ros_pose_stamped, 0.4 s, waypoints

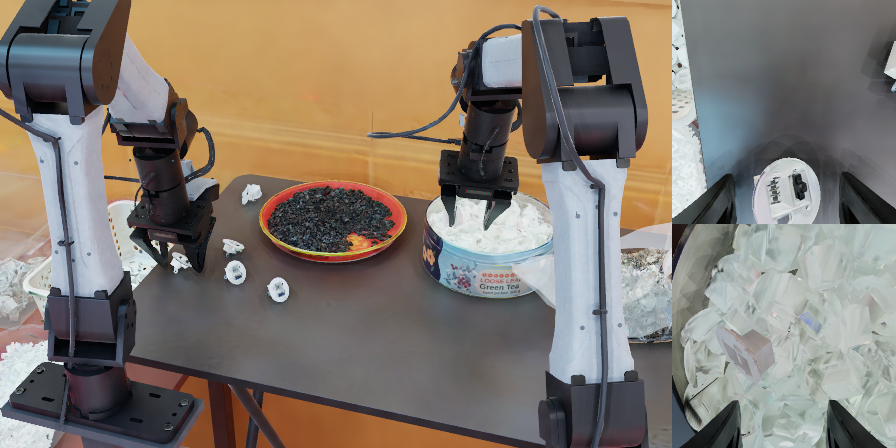R 405 -81 88, 17 10 -98, 18 -98 -7, 45. L 289 307 18, 16 0 -99, 1 -100 1, 54. Camera -563 -185 648, 82 25 -51, 29 -96 0
right_pose: {position: {x: 0.4049, y: -0.0807, z: 0.0879}, orientation: {x: -0.991, y: -0.087, z: -0.091, w: 0.042}}
right_gripper: {position: 0.0446}
left_pose: {position: {x: 0.2890, y: 0.3075, z: 0.0177}, orientation: {x: 0.997, y: 0.003, z: 0.079, w: 0.003}}
left_gripper: {position: 0.0540}

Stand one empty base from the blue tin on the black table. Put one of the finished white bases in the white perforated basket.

right_pose: {position: {x: 0.3954, y: -0.0855, z: 0.0778}, orientation: {x: -0.993, y: -0.087, z: -0.075, w: 0.036}}
right_gripper: {position: 0.0447}
left_pose: {position: {x: 0.2890, y: 0.3074, z: 0.0177}, orientation: {x: 0.997, y: 0.003, z: 0.079, w: 0.003}}
left_gripper: {position: 0.0532}
